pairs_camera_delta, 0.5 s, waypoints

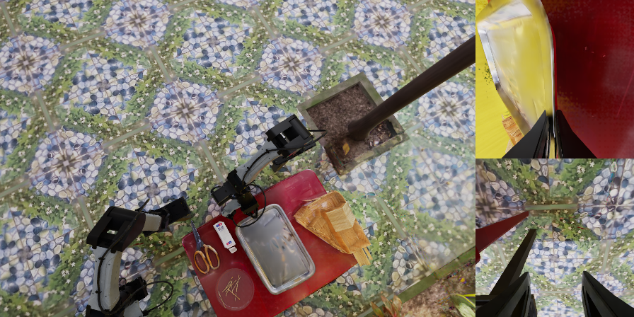R -360 466 924, 0 20 98, -89 44 -9, 49. L 65 226 1022, 40 77 49, -30 -40 87, 8. Camera 1116, 0 -22 -98

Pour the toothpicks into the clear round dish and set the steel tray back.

R: position x=+70 y=-29 z=+6 rotation rx=-0.2 ry=-0.3 rz=+0.4 grip=-1 | L: position x=+12 y=+5 z=+15 rotation rx=-5.6 ry=+3.6 rz=-1.9 grip=-8
